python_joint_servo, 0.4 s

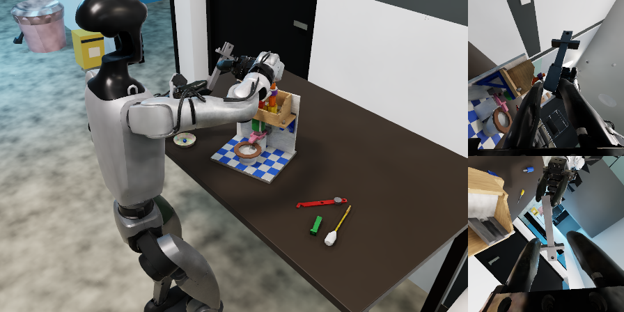R joints -87 -36 53 37 -98 -52 -59, 321 53 282, -10 95 -31, -83 9 56, 42. L joints 5 14 19 -16 -85 44 -31, 281 109 210, 71 -55 45, -54 -2 84, 23. Camera -293 -829 783, 47 65 -60, 81 -58 0
right.servo_j([-1.516, -0.621, 0.922, 0.637, -1.716, -0.902, -1.024])
right.gripper.move(0.042)
left.servo_j([0.079, 0.252, 0.329, -0.285, -1.481, 0.760, -0.536])
left.gripper.move(0.023)

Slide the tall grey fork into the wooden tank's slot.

right.servo_j([-1.543, -0.619, 1.021, 0.641, -1.612, -0.849, -0.986])
left.servo_j([0.081, 0.297, 0.351, -0.290, -1.503, 0.789, -0.541])
left.gripper.move(0.000)
